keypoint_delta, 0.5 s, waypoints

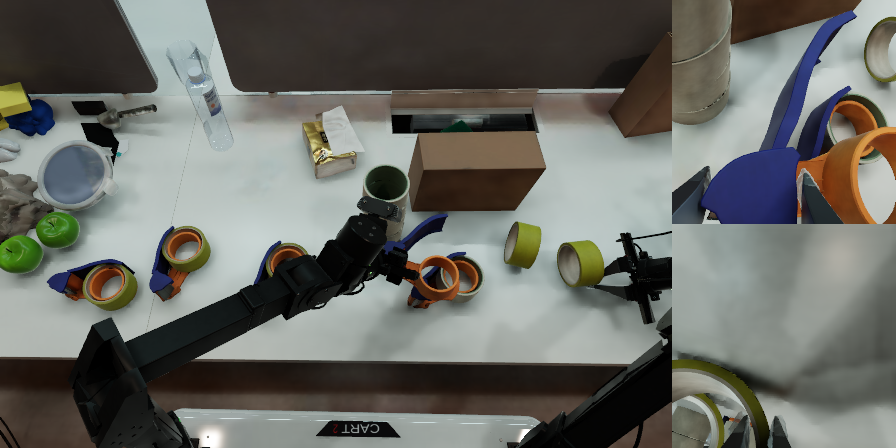R 492 820 311, -61 77 16, 13 30 -95, 11. L 77 695 326, 52 66 53, 83 -26 -49, 40. Camera 852, -2 88 48, 100 3 0

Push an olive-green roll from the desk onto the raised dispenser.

R410413454536532471552528501 L500500500467510520533490480
